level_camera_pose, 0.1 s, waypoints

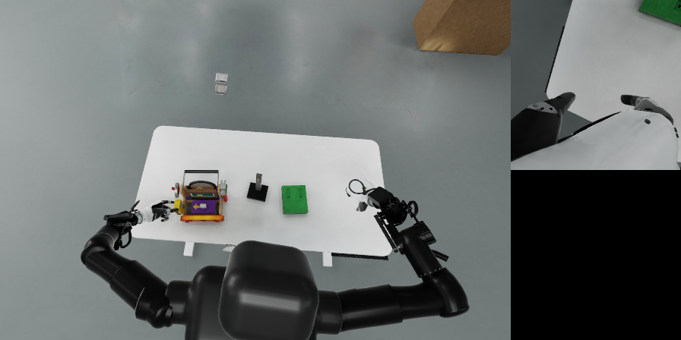R 396 1003 311, 6 99 -16, -34 17 93, 51, tips -18 108 204, -17 181 218, -32 110 174, -53 115 167, -72 125 156. L -330 1158 337, 96 9 26, -24 75 62, 61, tips 29 102 189, 31 195 198, 39 126 148, 60 131 142, 82 134 135. Camera 1247, 1 91 41, 100 -1 0
R599751328506599484466517593051t500500500i500500500m500500500r500500500l500500500 L417789334596509526476575562061t500500500i500500500m500500500r500500500l500500500

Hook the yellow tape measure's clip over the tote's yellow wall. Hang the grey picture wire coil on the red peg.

R599751328506599484466517593048t500499500 L418792334596510526476575561016
